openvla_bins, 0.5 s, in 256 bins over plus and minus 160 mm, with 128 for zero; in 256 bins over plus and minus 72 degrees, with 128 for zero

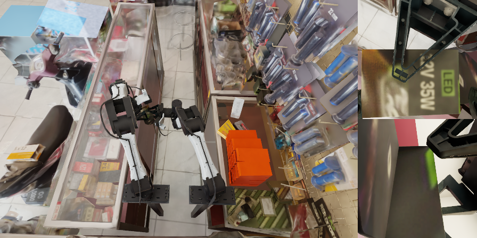R -180 -42 1141, -100 -5 2, 1 -61 -79, 21. L -204 -38 1111, 44 40 80, 44 69 -58, 98. Camera 1119, 2 -51 -86

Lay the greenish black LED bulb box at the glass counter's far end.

128 127 128 128 128 128 16 128 128 129 128 128 128 255
